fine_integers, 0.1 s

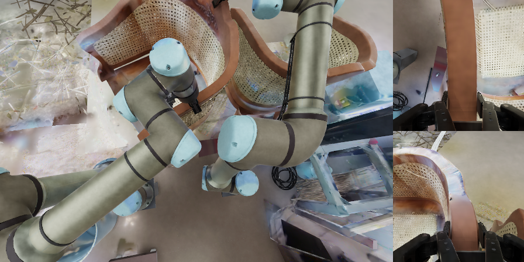R 720 -209 854, 49 28 -83, 45 -89 -3, 45. L 343 -59 745, 11 -23 -97, 94 33 3, 44. Camera 79 7 1313, 25 -10 -96, -14 -99 7
72026,-20921,85373,-27774,-6498,-8370,4516,34315,-5877,74460,16886,23650,-1854,4429

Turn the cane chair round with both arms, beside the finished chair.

72047,-21786,85375,-28031,-6132,-8415,515,34859,-5345,74464,17273,23389,-1916,361
